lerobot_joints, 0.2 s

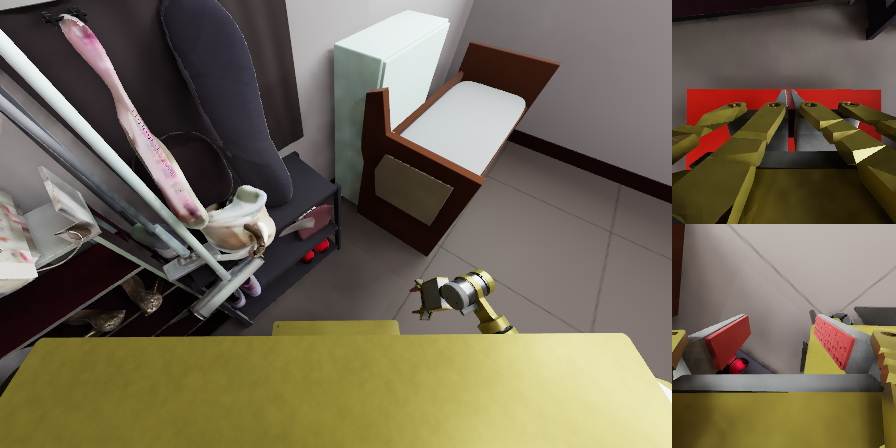R joints -111 93 -117 112 -6 -84 -65, 298 -298 -288, 13 16 -98, -99 3 -13, 70. L joints -43 -87 106 -69 -101 -29 56, -13 492 -505, 32 26 -91, 63 -78 0, 0. Torso joints 11. Base. Camera 63 -2 597, 55 0 -83, -1 -100 0
{"right_j1.pos": -110.8, "right_j2.pos": 92.9, "right_j3.pos": -117.3, "right_j4.pos": 112.2, "right_j5.pos": -6.3, "right_j6.pos": -83.7, "right_j7.pos": -65.1, "right_grip.pos": 85, "left_j1.pos": -42.9, "left_j2.pos": -87.0, "left_j3.pos": 106.2, "left_j4.pos": -69.3, "left_j5.pos": -100.9, "left_j6.pos": -29.4, "left_j7.pos": 55.7, "left_grip.pos": 0, "t1.pos": 11.1, "forward.pos": 0.0, "left.pos": 0.0, "turn_left.pos": 0.0}

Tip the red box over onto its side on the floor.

{"right_j1.pos": -110.8, "right_j2.pos": 92.9, "right_j3.pos": -117.3, "right_j4.pos": 112.2, "right_j5.pos": -6.3, "right_j6.pos": -83.7, "right_j7.pos": -65.1, "right_grip.pos": 86, "left_j1.pos": -44.0, "left_j2.pos": -87.0, "left_j3.pos": 106.1, "left_j4.pos": -67.7, "left_j5.pos": -100.1, "left_j6.pos": -29.1, "left_j7.pos": 54.7, "left_grip.pos": 0, "t1.pos": 11.1, "forward.pos": 0.0, "left.pos": 0.0, "turn_left.pos": 0.0}
